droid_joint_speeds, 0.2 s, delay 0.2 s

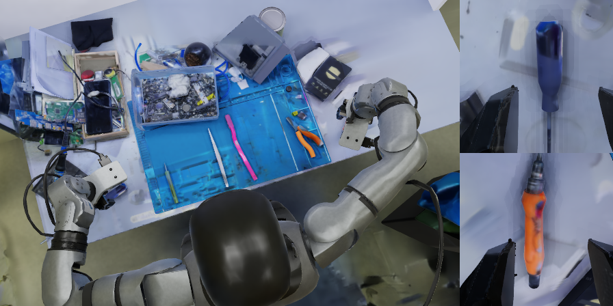R joints -77 -78 108 33 -30 -48 19, 235 -344 61, 5 -5 -100, 56 83 -1, 43. L joints -21 78 -23 -8 -2 33 -68, 229 264 62, 5 -18 -98, -96 -29 0, 47. Camera 42 24 1045, 19 -6 -98, -29 -96 0

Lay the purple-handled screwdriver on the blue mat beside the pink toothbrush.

[0.01, -0.01, 0.00, 0.00, -0.01, 0.02, -0.03, 0.45, 0.00, 0.00, 0.00, 0.00, 0.00, 0.00, 0.00, 0.43]
